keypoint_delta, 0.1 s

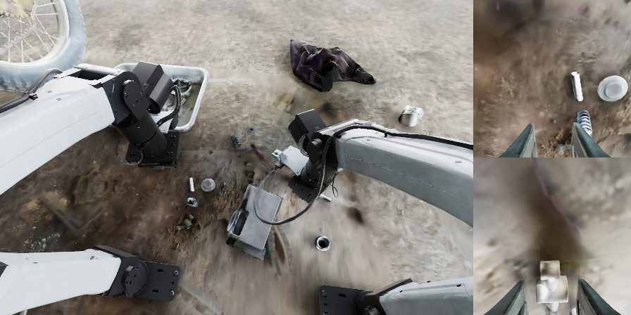R 149 545 177, 1 100 0, 73 0 68, 36. L -188 453 216, 0 100 0, 100 0 1, 28. Camera 562, -5 89 45, 100 5 0

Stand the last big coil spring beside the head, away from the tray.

R498458502491501509498499515 L500500500504500500495500500
